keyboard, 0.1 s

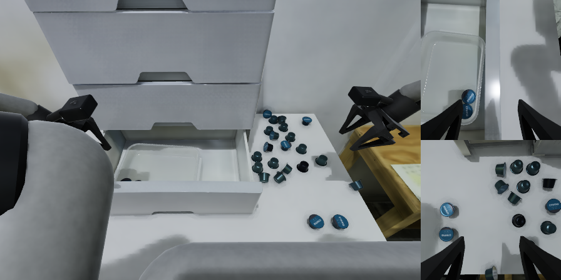R 342 362 358, -51 86 -1, -1 1 100, 55. L -227 333 274, 62 78 0, 1 -1 -100, 56. Base. Camera 589, 0 72 70, 100 0 0

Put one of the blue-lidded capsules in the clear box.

R> x1 L> x1 B 5 0 0.0
